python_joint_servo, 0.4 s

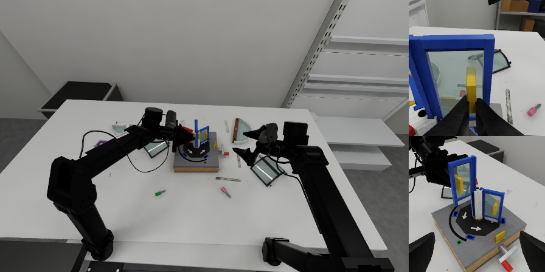R joints 2 76 74 -40 -51 -31, 326 -177 253, 50 77 -39, 84 -55 -1, 87. L joints -21 102 81 -8 59 28, 383 7 197, 8 -96 -26, -99 -10 3, 8. Camera -59 -33 739, 64 -1 -77, 2 -100 3
right.servo_j([0.029, 1.323, 1.289, -0.691, -0.883, -0.549])
right.gripper.move(0.087)
left.servo_j([-0.371, 1.775, 1.406, -0.139, 1.027, 0.486])
left.gripper.move(0.008)

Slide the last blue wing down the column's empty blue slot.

right.gripper.move(0.088)
left.servo_j([-0.371, 1.791, 1.383, -0.134, 1.015, 0.487])
left.gripper.move(0.000)
